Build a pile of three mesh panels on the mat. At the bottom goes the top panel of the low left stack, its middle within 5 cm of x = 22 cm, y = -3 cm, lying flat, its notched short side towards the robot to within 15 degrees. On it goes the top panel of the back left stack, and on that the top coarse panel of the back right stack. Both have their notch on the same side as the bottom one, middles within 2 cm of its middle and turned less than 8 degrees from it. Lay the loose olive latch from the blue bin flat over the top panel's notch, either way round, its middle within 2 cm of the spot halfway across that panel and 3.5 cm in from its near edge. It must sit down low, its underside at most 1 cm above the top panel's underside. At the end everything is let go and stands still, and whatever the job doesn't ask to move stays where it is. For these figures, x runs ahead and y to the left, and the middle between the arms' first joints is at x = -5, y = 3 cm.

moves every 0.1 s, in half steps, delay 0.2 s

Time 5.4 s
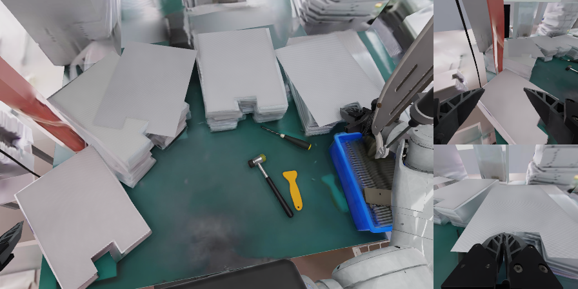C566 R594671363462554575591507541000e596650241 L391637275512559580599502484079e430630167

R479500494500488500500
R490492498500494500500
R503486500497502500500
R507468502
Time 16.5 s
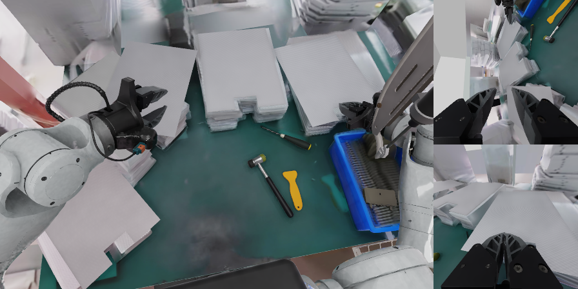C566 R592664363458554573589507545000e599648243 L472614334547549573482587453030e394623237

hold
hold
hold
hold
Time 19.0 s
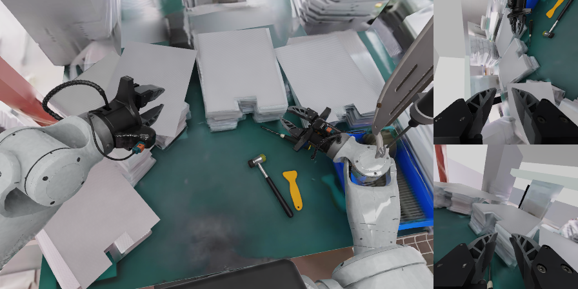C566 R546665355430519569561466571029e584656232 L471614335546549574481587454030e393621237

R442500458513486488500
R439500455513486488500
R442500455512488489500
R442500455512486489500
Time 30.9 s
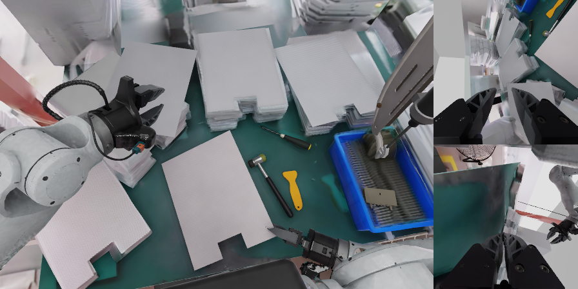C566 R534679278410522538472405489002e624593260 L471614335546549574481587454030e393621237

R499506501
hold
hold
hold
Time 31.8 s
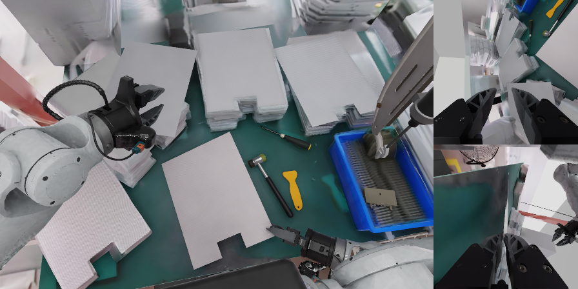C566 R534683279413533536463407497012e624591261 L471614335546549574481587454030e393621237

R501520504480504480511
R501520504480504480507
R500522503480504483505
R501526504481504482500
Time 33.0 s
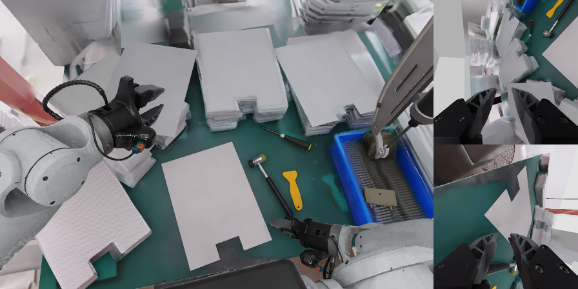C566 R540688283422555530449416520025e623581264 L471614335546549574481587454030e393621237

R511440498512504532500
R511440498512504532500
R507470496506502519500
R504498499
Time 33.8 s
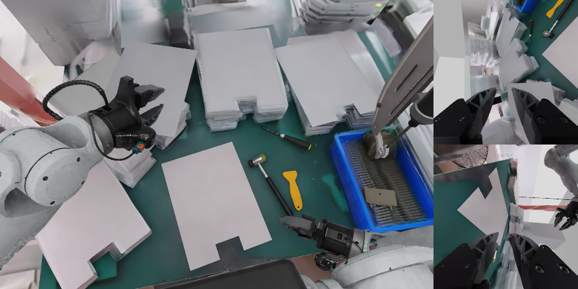C566 R541674283411529537473404511025e623581263 L471614335546549574481587454030e393621237

R475494514500506500500
R450490531501512501500
R434480537502514506500
R459486523504508504500
R460486525504508504500
R450490534503512503500
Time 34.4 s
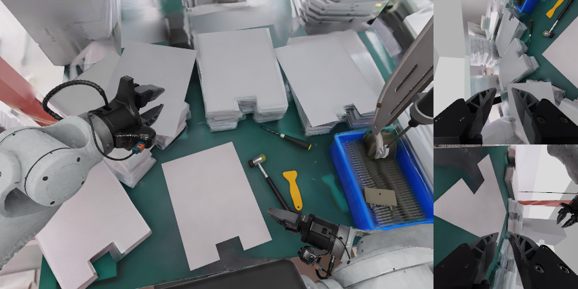C566 R531672289415527545475404512025e624586262 L471614335546549574481587454030e393621237

R435480539502514506500
R459486523501508504500
R459484523504508504500
R450488534503512503500
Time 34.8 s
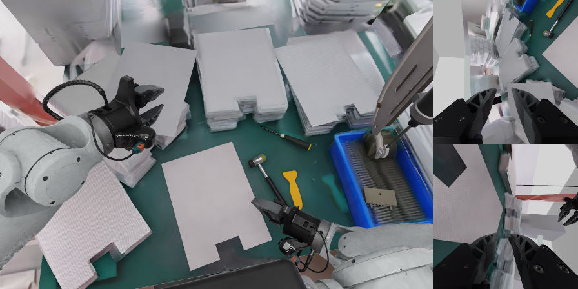C566 R523670294417525551478403513025e624593261 L471614335546549574481587454030e393621237

R434480537502514506500
R460484525503508503500
R459482523502508506500
R448488532503512503500
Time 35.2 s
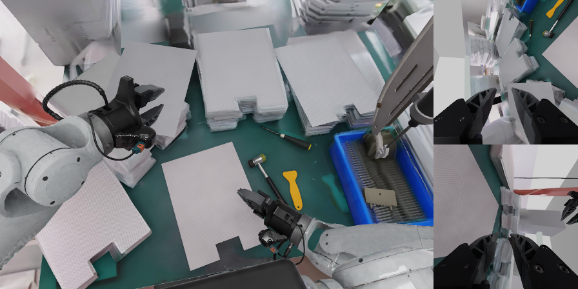C566 R513668301421523557481403513025e623604259 L471614335546549574481587454030e393621237

R435480539504512507500
R460482525504508504500
R463486525503508503500
R450490534503512503500
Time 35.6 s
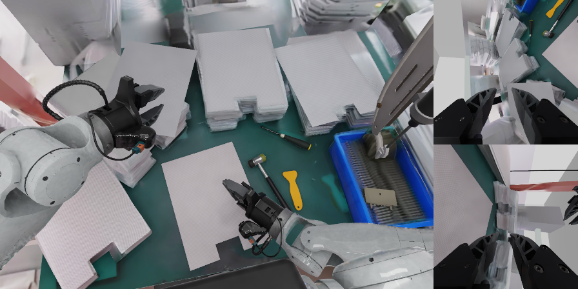C566 R504666307426521563483402513025e620617258 L471614335546549574481587454030e393621237

R438484542504514504500
R438488542502512506500
R439488543502512506500
R441492545503512503500
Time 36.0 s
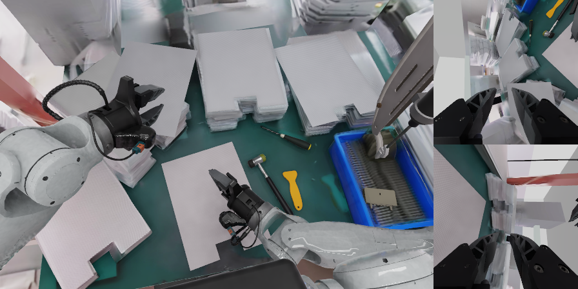C566 R492665315432519571486402513025e610633259 L471614335546549574481587454030e393621237

R439494543504510504500
R441498545504510504500
R446500542503510503500
R466496528501506501500e455536494
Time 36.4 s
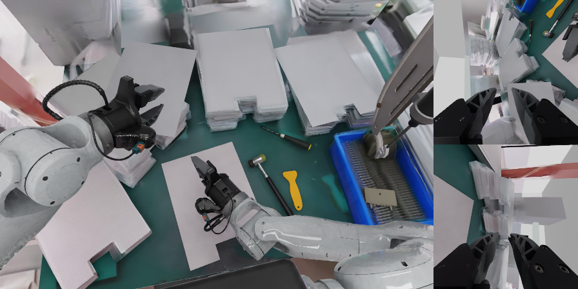C566 R481665323437516576489401512025e600644261 L471614335546549574481587454030e393621237

R472498522501504501500e462528488
R476506524499506501500
R476504521
R480498520501504501500
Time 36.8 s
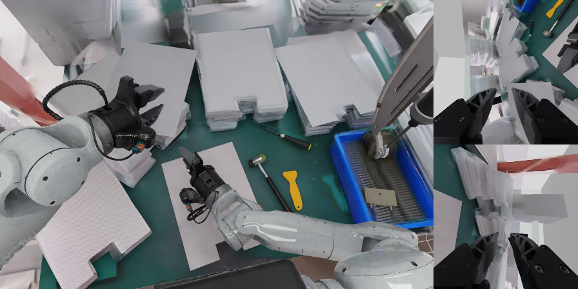C566 R474665328439515578490401512025e590651261 L471614335546549574481587454030e393621237

R485498516e472518490
R487500512501504501500e475516484
R491504511
R491504508
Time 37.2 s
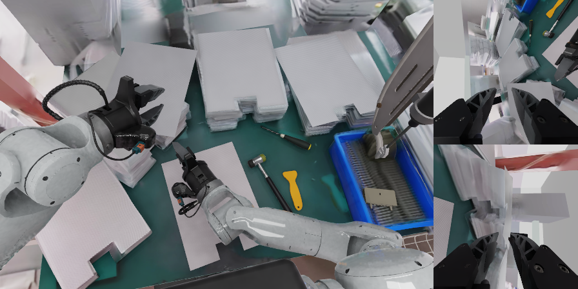C566 R470665332441514580492401511025e584654261 L471614335546549574481587454030e393621237

R492500509
R491500511500502500500
R492500509e482510486
R497498505e490508485
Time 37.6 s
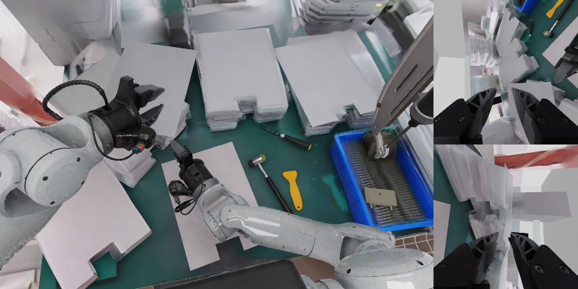C566 R469665333442514580492401511025e582655260 L471614335546549574481587454030e393621237

R503504500
hold
hold
hold
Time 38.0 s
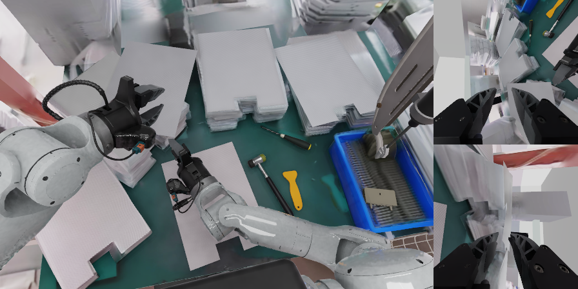C566 R468665334442514580492401511025e580656259 L471614335546549574481587454030e393621237

hold
R492506512
R483512526
R478506533
R478500530
R480496529
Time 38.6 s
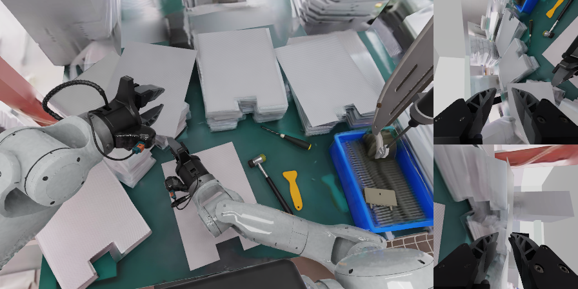C566 R466667337442514580492401512025e577657261 L471614335546549574481587454030e393621237

R481496527
R489496518500502500474
R495498507500500500474
R499498501500500500488
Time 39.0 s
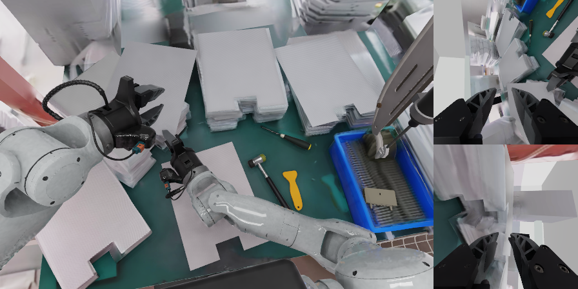C566 R462667342443514581492401511012e574658263 L471614335546549574481587454030e393621237

R500504500500500500495
R499504499499500499495
R500506497
R500486497503500503496
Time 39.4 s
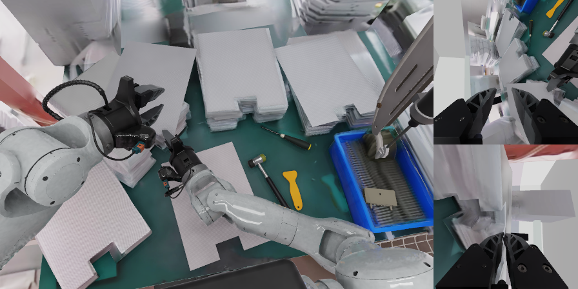C566 R462665342443513581492401510005e573658263 L471614335546549574481587454030e393621237

R500468497509500508496
R501458499512500508497
R501458499511500506500
R500470500507500505500
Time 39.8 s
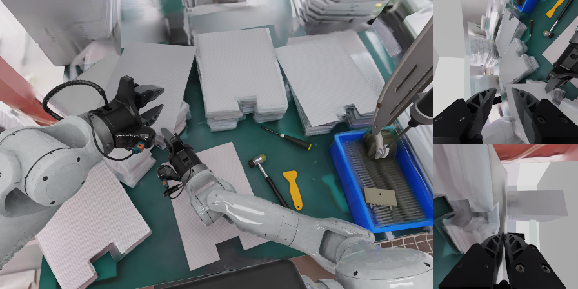C566 R462659342442505581497400504002e573658263 L471614335546549574481587454030e393621237

R501488501
R501496501
R501496501
hold
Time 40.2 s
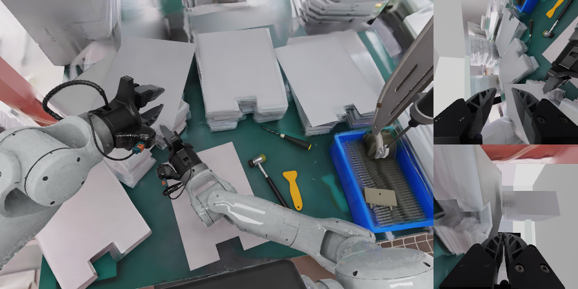C566 R462656342442503581498400502002e575657263 L471614335546549574481587454030e393621237

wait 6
R520500477500496500499
R541500456500492500499
R550508445499488499499
R535508461499492499499
R536506462499494499499
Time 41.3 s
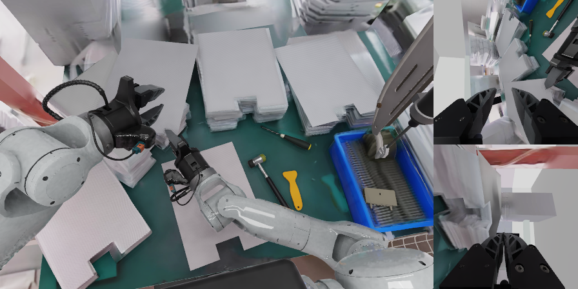C566 R469656335438502578498400501002e584654260 L471614335546549574481587454030e393621237

R543504452497490500499
R550508445497488497499
R536506462499494499499
R535506461499494499499
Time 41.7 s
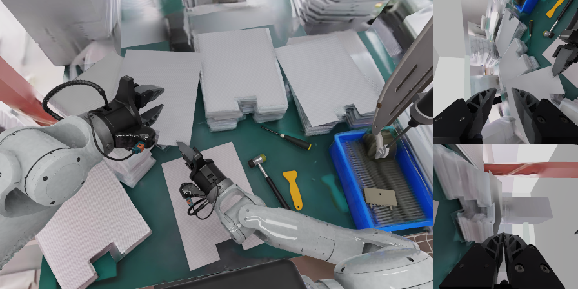C566 R477656327433503574498400502002e594649256 L471614335546549574481587454030e393621237

R544506450499490499499
R552508444497488497499
R535508461497492497499
R535508461499492499499
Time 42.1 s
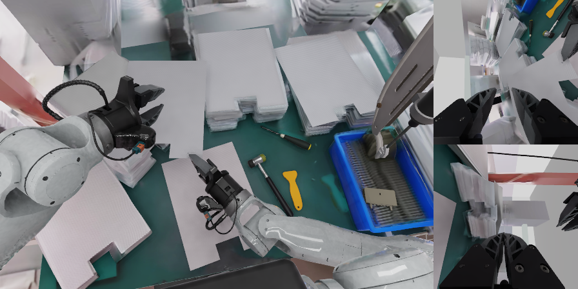C566 R486656317428503570497400502002e606640252 L471614335546549574481587454030e393621237

R543504452497492500499
R550510445497490497499
R535508461499492499499
R536510460497492497499
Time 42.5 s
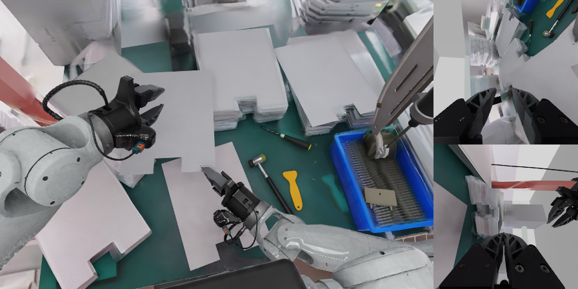C566 R494656309425503566498400501002e614630251 L471614335546549574481587454030e393621237

R544504450499490499499
R549510443497488497499
R534510460497492497499
R535510458497492497499
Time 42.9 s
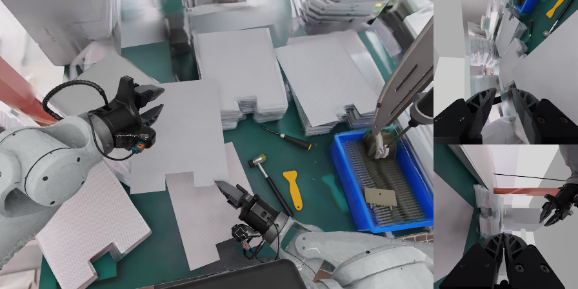C566 R502656301421503561497400501002e621617252 L471614335546549574481587454030e393621237

R544506450497492497499
R552510444496490496499
R535508458496492498499
R535512458497492497499
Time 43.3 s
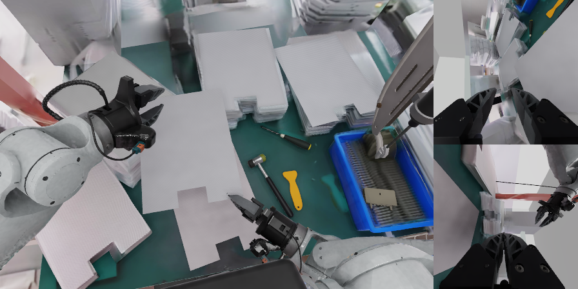C566 R510656292417503556497400501002e624605256 L471614335546549574481587454030e393621237

R544508450499490499499
R553512445496488496499
R536512460496492496499
R536516460496494496499
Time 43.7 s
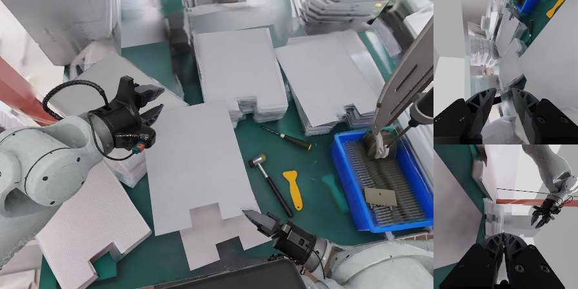C566 R518656283414503551497400501002e624595260 L471614335546549574481587454030e393621237

R545516452496492498499
R549520446495490497499
R535544458485494495499
R521562473478498496499
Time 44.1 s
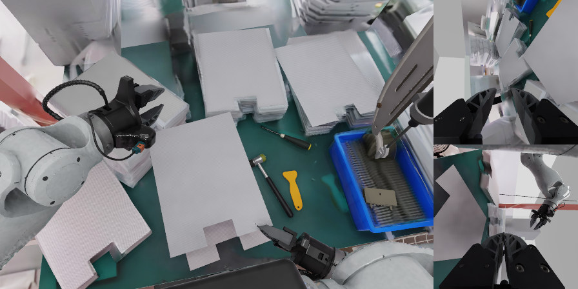C566 R527658274411505546496400503002e624591262 L471614335546549574481587454030e393621237

R514558482482500497499
R509532489490500498499
R504528496490502498499
R502534496490502498499
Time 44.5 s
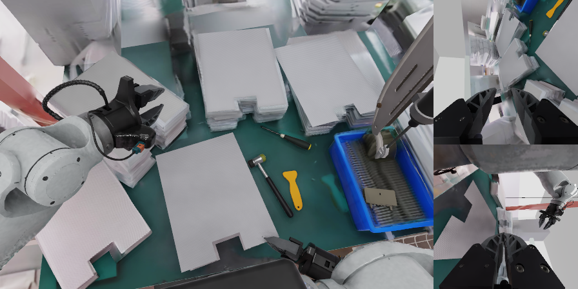C566 R530667271411512544494401514002e624593260 L471614335546549574481587454030e393621237

R500532497492502499499
R500526500493502498499
R500522500494500500499
R500518500494500500499
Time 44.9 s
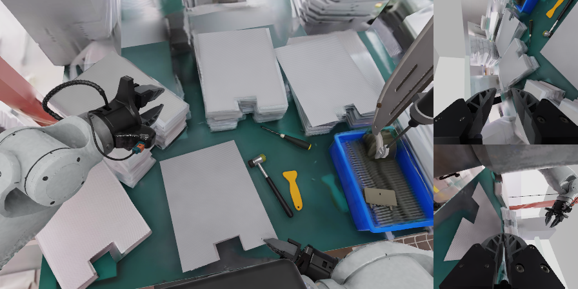C566 R530674270412516544493403521002e625596258 L471614335546549574481587454030e393621237

R501512501
R500510500
R500514500
R499516501
